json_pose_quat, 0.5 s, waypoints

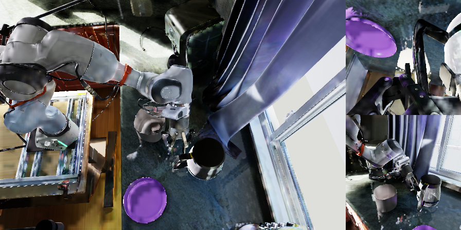R 563 -201 141, -8 -68 -73, 98 10 -19, 47. Camera 520 -470 1023, 3 44 -89, 100 -7 0
{"arm": {"position": [0.563, -0.201, 0.141], "rotation": [0.203, 0.597, 0.713, -0.306], "gripper": 0.047}}

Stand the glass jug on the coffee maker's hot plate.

{"arm": {"position": [0.553, -0.241, 0.096], "rotation": [0.199, 0.609, 0.703, -0.308]}}
